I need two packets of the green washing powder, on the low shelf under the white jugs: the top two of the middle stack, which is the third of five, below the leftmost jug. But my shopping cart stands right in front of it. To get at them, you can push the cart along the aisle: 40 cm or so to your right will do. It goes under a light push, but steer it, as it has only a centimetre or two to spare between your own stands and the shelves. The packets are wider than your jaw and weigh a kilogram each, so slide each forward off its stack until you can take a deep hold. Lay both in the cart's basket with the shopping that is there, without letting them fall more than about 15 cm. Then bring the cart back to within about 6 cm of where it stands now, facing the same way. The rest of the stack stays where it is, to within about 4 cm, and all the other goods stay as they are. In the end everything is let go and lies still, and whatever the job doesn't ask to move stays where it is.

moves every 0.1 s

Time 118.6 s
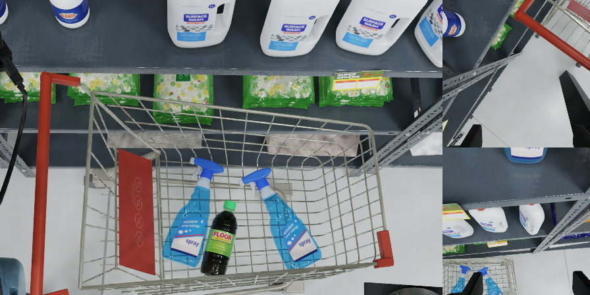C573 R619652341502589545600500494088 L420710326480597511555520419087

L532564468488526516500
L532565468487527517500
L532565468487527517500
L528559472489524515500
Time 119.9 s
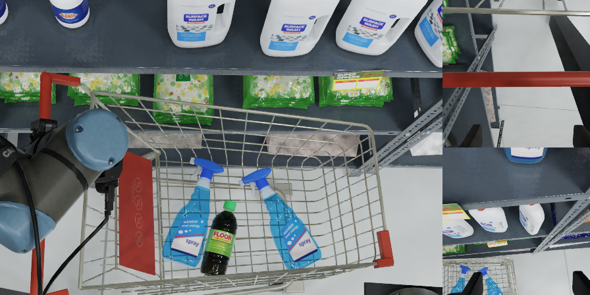C573 R619652341502589545600500494088 L439746309454589504503506400087

L495513501
L488529502
L484539503
L481544502
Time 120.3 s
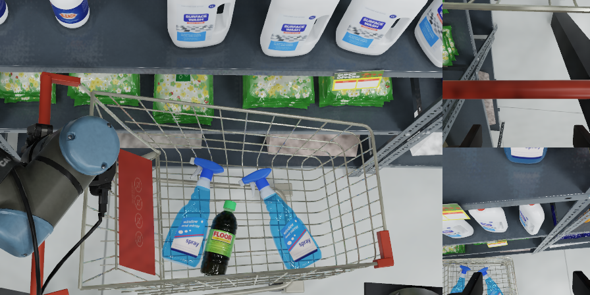C573 R619652341502589545600500494088 L435757310455589504503506400087

L483540502
L493528501
L502519501
L512508500
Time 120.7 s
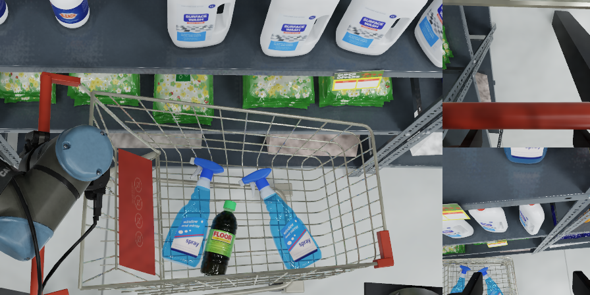C573 R619652341502589545600500494088 L433766310454589504503506400087

L515504500
L520501499
L524501499
L530501499
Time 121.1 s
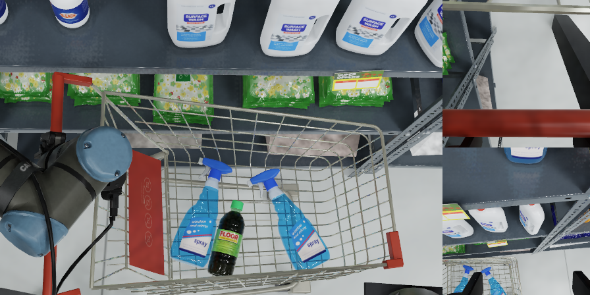C573 R619652341502589545600500494088 L440767310454589504503506400087

L533501499
L536501499
L537501499
L537500499
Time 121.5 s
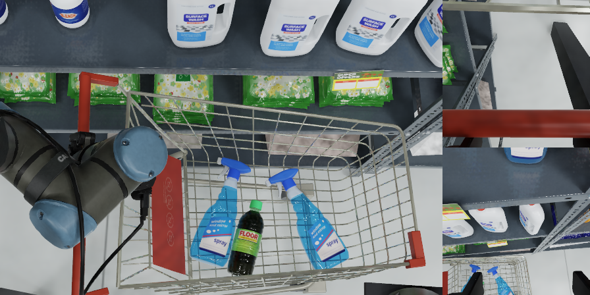C573 R619652341502589545600500494088 L452767311454589504503506400087

L538501498
L537501499
L538501498
L538500499
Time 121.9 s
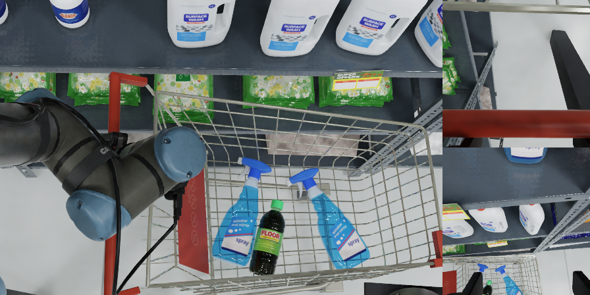C573 R619652341502589545600500494088 L466767311454589504503506400087

L537500498
L537501499
L537501499
L538501499
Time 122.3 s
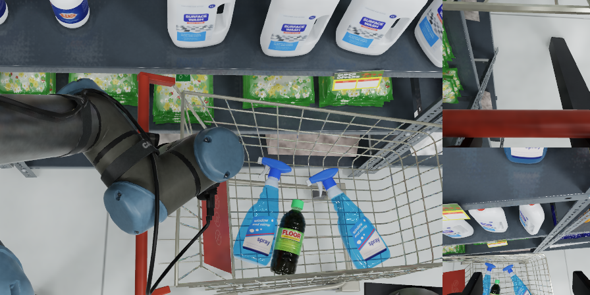C573 R619652341502589545600500494088 L479767311454589504503506400087

L538501499
L538501498
L537501498
L537501498
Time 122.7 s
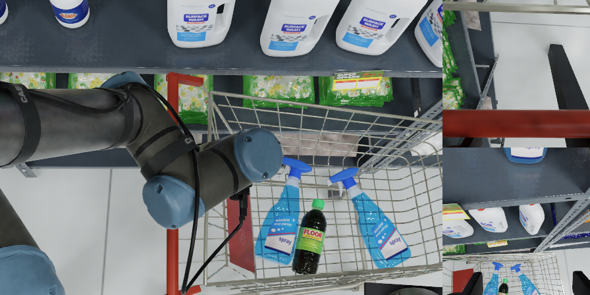C573 R619652341502589545600500494088 L492767311454589504503506400087

L537501499
L537501499
L537501499
L537501498
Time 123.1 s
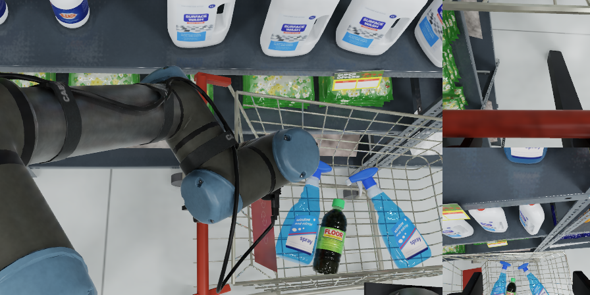C573 R619652341502589545600500494088 L505767312454589504503506400087

L538501498
L538501498
L538501499
L536501499
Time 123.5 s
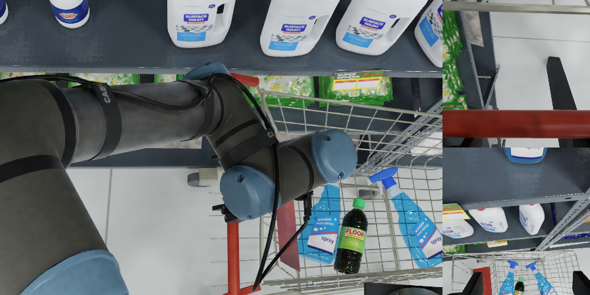C573 R619652341502589545600500494088 L519767312454589504503506400087

L534501499
L530501498
L527501499
L521501499
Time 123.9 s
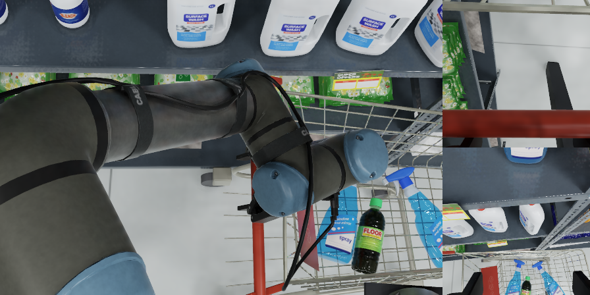C573 R619652341502589545600500494088 L530767312454589504503506400087

L516501499
L510501498
L508501499
L505501499
